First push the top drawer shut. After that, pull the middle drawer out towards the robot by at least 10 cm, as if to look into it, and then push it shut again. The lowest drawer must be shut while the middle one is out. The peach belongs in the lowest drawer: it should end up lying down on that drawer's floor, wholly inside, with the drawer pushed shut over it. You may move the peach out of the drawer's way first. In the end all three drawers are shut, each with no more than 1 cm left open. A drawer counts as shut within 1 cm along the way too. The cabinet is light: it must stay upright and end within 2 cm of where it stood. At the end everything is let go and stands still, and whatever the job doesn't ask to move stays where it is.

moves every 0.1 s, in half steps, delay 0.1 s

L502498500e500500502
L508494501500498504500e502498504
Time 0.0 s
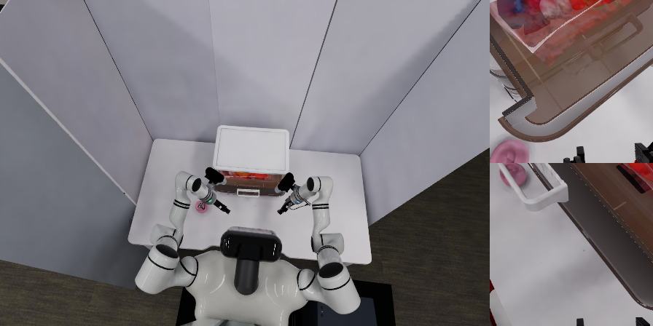C562 R547823358476597508558508581063e570756302 L476818353530595504578477441063e434760306

L516488502503496506500e507496509
L522482504507496507500e509494511
L530476503507494509500e511492515
L536472503509494511500e516490521
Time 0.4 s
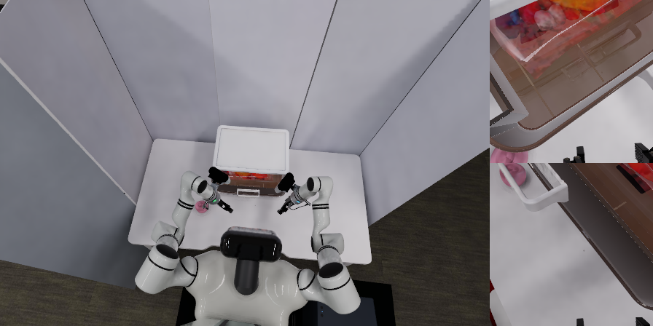C562 R547823358476597508558508581063e570756302 L480815354526596507581482444063e435759308

L540470502513492511500e518488520
L542468498515492509500e518488518
L542466496515492507500e518488520
L542466496516490504500e520486520
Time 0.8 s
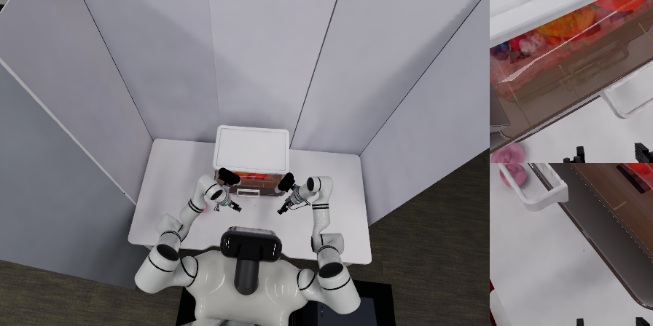C562 R547823358476597508558508581063e570756302 L488809353518597517586492450063e439757312

L540466494516492502500e520486518
L537470490516494500500e518488516
L531474491514494501500e515488515
L527478491512496499500e515490513
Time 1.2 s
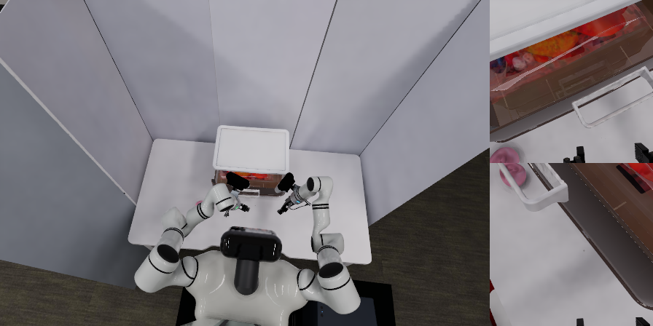C562 R547823358476597508558508581063e570756302 L496803352515595528590499456063e442755316

L520482494510496497500e509492509
L512490495e507496505
L504496500e504498502
hold
